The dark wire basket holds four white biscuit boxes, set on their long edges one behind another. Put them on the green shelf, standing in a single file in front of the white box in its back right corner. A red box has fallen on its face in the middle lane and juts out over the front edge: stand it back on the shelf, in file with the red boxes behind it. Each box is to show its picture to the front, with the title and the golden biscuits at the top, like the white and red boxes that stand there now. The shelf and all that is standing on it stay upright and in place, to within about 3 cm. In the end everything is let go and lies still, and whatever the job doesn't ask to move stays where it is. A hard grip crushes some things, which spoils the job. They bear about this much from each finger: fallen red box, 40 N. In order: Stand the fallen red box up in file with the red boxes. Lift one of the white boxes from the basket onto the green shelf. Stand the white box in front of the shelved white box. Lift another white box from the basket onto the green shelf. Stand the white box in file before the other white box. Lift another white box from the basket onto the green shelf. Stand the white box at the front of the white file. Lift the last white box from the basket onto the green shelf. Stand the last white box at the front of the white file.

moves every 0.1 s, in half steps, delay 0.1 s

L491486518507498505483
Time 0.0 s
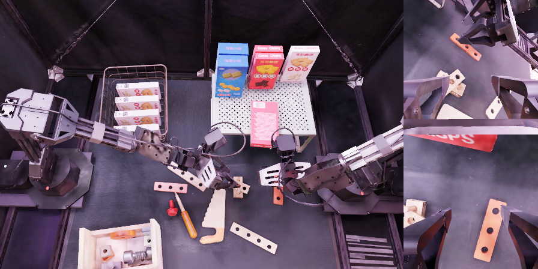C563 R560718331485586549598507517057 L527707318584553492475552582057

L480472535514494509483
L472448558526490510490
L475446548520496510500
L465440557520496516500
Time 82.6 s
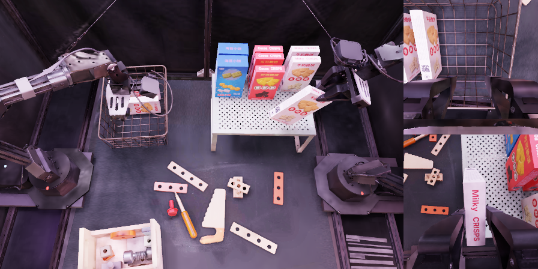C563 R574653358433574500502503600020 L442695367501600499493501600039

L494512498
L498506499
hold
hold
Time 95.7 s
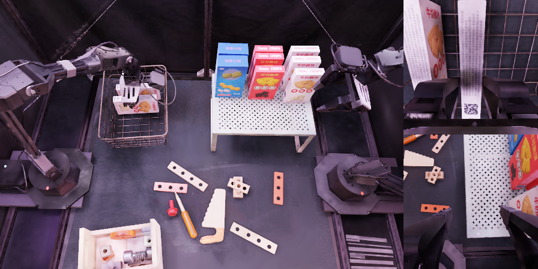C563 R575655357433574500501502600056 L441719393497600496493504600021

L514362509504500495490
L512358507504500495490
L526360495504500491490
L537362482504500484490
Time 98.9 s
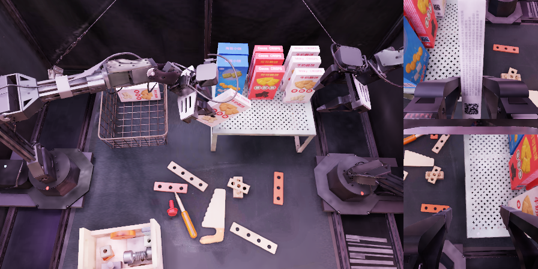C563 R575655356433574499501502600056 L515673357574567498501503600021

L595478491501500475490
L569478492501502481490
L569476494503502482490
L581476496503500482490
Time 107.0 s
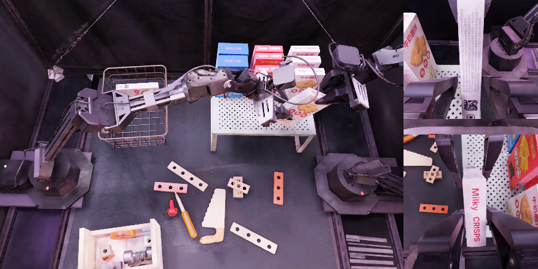C563 R575656358433575500502502600020 L563669354585552498502501600038

L422472509500500506500
L415484515499498508500
L441494514499498508500
L442510517499498513500
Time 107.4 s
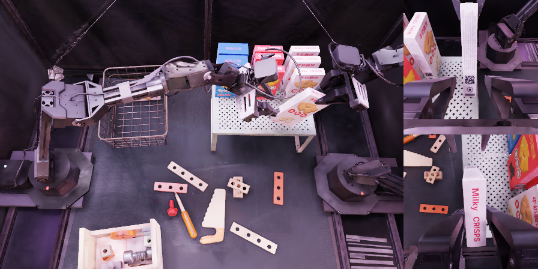C563 R575656358433575499502502600020 L550663355584554498502501600039

L433530519499498519500
L421536523500498523500
L441526520500498517500
L440528522500498517500
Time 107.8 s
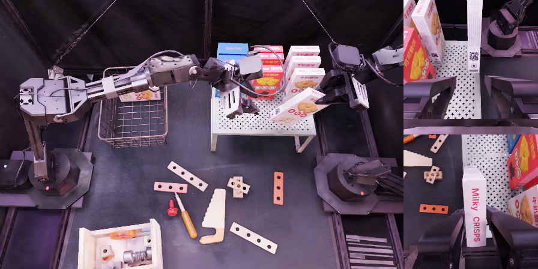C563 R575656358433575499502502600020 L539665357579562498501502600039

L432536521499500521500
L421538522500500523500
L438534522499498519500
L440536518499498521500
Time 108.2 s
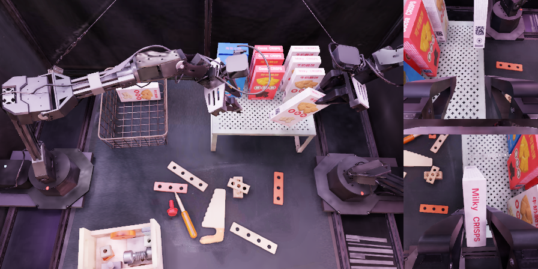C563 R575656358433575499502502600020 L528668360572569499500502600039

L432538517498498523500
L419544521497498525500
L439534520497498518500
L439536520499498521500
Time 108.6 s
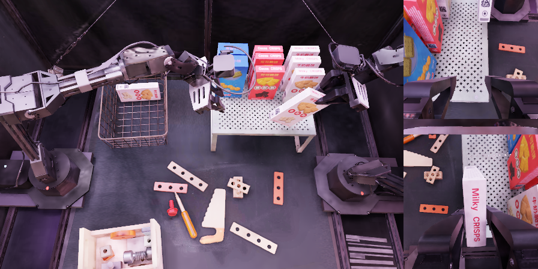C563 R575656358433575499502502600020 L518671362566575499499502600039

L431542519500500523500
L419544521498500527500
L440536518497498520500
L439538520497498520500
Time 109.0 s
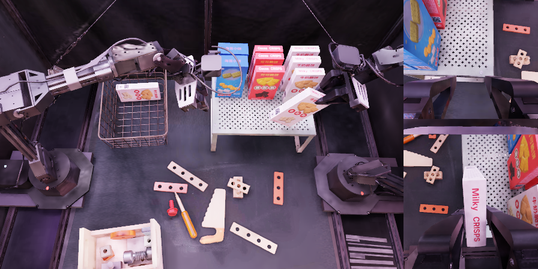C563 R575656358433575499502502600020 L505675365556583499498502600039

L430544516498498523500
L418546520498498527500
L440538518499498521500
L438540517496498522500
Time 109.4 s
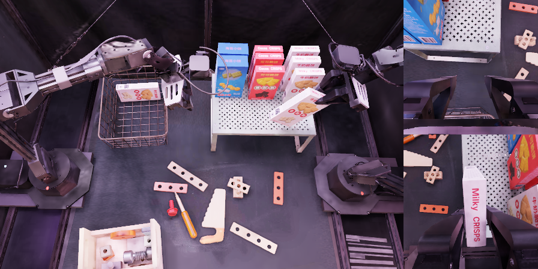C563 R575656358433575499502502600020 L493678368548588500497502600039

L430544516495500524500
L417548522496498526500
L438540517496498522500
L437540515496500522500
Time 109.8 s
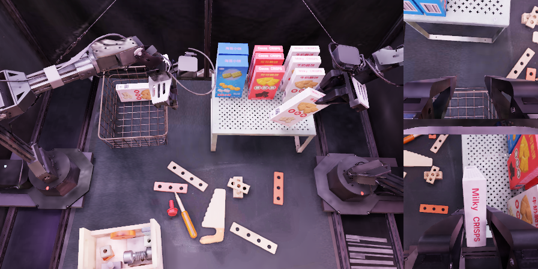C563 R575656358433575499502502600020 L483681370539592500496502600039

L428542515497500525500
L416546519496498526500
L437540515496498522500
L439538515496498522500
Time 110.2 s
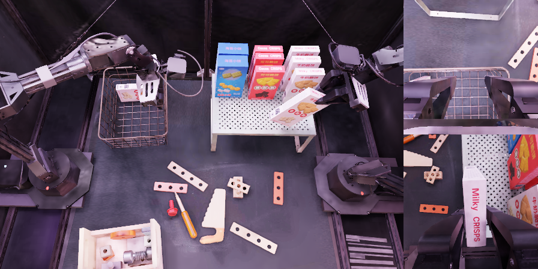C563 R575656358433575499502502600020 L472685373530596500495501600039

L429542514495498526500
L416546518494498528500
L436538512494498521500
L437538513494498521500
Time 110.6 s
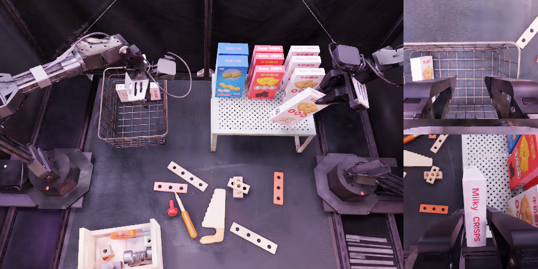C563 R575656358433575499502502600020 L459689376518598500494501600039

L436538510495500524500
L436540512493498523500
L443536508495498519500
L455532506494498517500
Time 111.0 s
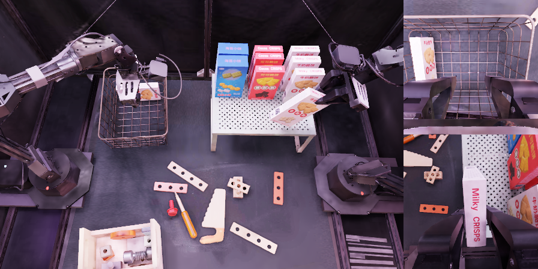C563 R575656358433575499502502600020 L451691378510599500494500600039

L463528503494500515500
L467528502495500513500
L470528501493500512500
L474526501493500512500
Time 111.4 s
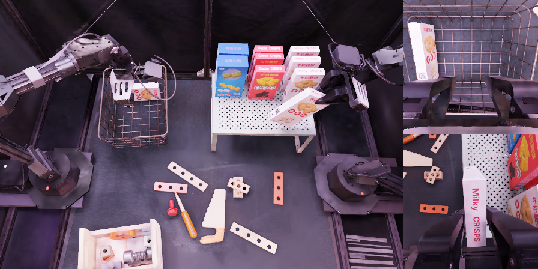C563 R575656358433575499502502600020 L445693379506600501493500600039

L474526501493498512500
L474526501493500512500
L473526503494500511500
L478524500494498511500
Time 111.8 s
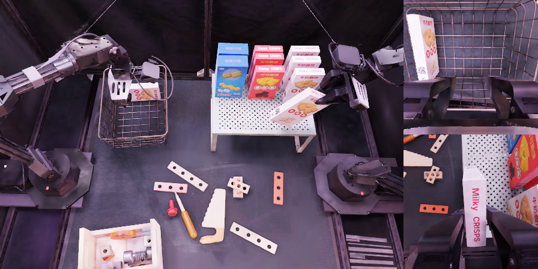C563 R575656358433575499502502600020 L443694380503600500493500600039

L484524498495498509500
L489522496493500508500
L491520496493500508500
L491520496493498508500
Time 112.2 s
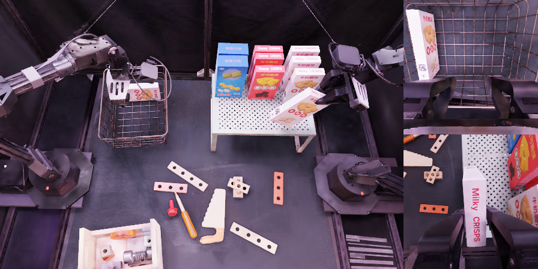C563 R575656358433575499502502600020 L442694380502600501493500600039

L493520497493500508500
L494518500495498507500
L494514498
L496510499
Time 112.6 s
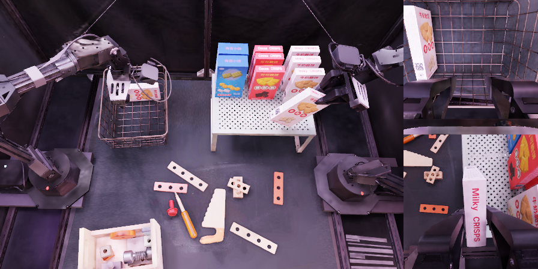C563 R575656358433575499502502600020 L441696379499600498493502600039

L498504499
hold
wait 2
R503502510500500483490
R507506522499500468490
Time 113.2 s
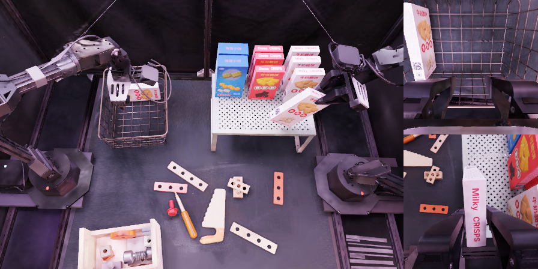C563 R575656359435576500503502600020 L440696379498600498493502600039

R505508527500496460490
R506508530502498456490
R507506533502498456490
R506502530503498458490
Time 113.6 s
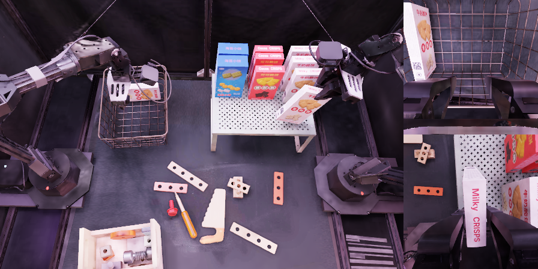C563 R576658364457590498503503600020 L440696379498600498493502600039

R505500521502498471490
R506500519504498478490
R507498522503500480490
R504500523501500479490
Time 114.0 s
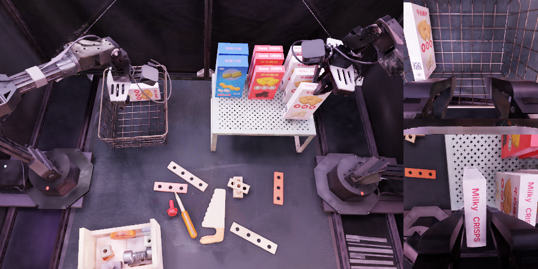C563 R577660367471596498502503600020 L440696379498600498493502600039

R503498516502500484490
R503498514504500491490
R501498513504500495490
R503498514
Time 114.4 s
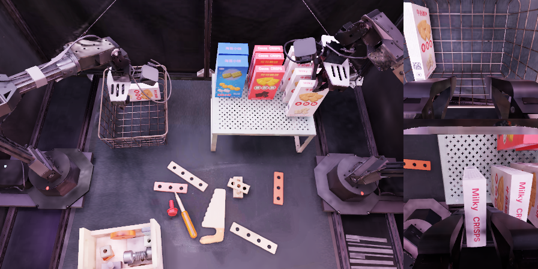C563 R577661370479598497503503600020 L440696379498600498493502600039

R503496514
R503496514
R502500511
R503502510
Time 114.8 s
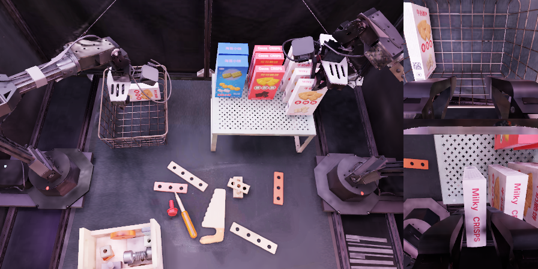C563 R577662372480598497503503600020 L440696379498600498493502600039

R503502508
R504506506
R504508506
R505510504
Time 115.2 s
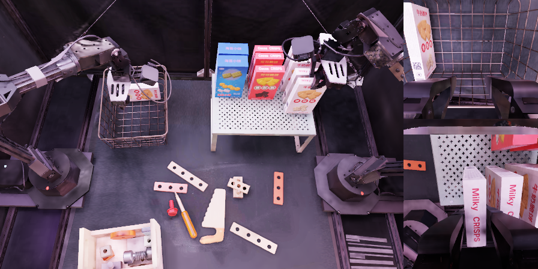C563 R577662373479598498503502600020 L440696379498600498493502600039

R506508502
R506510502
R504510501
R504510500
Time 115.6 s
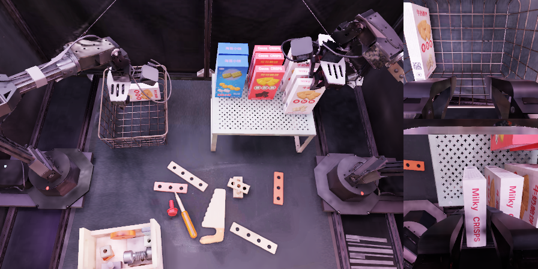C563 R577664373479598498503502600020 L440696379498600498493502600039

R504510500
R506510500
R504508500
R506508500
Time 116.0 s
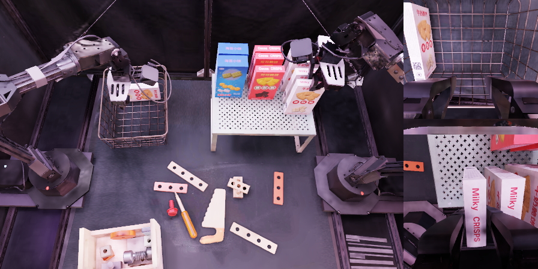C563 R577664373479598499503502600020 L440696379498600498493502600039

R506508500
R506506500
R506508500
R504506500
R506506500
R506506500
R504504501
R504504501
R504504500
R504504501
R504504501
R504504500
R504504501
R503504499
R504504501
R504504501
R503504499
R503502499500500496514 L502502511
R503502497500500496510 L502506524
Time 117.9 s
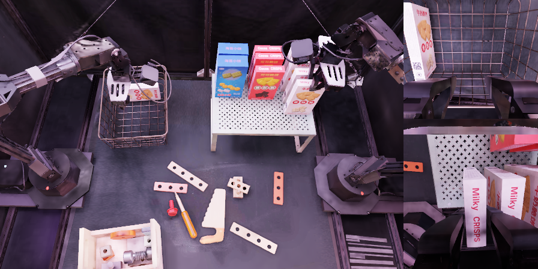C563 R577665373479598499502501600021 L440696379498600498492502600039

R503502497499500497508 L503506525
R498496495 L504506529503500499500
R497494497 L504506534
R497494497 L506504530505502498500
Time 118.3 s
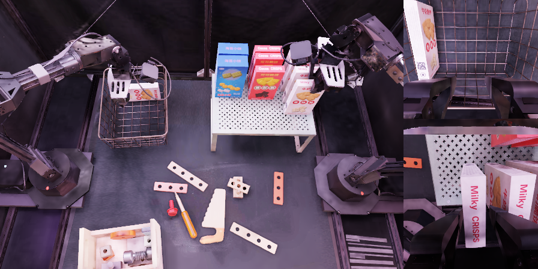C563 R578666373481598499503502600029 L440698383498600498492502600039

R497482497 L507504533
R495470496 L507506533
R496470500 L506504530
R494466500 L504504534504500500500
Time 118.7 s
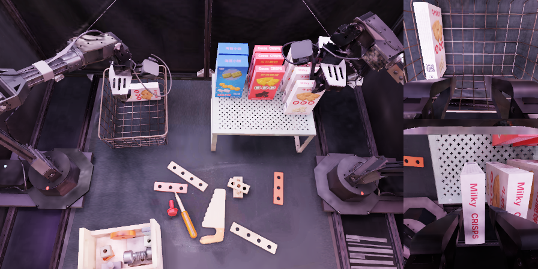C563 R579664373482598498502503600029 L440699387498600499492501600039

R494462500 L506504536
R494466500 L506504530
R494466498 L506502530504500500500
R493464495502500507500 L506504534
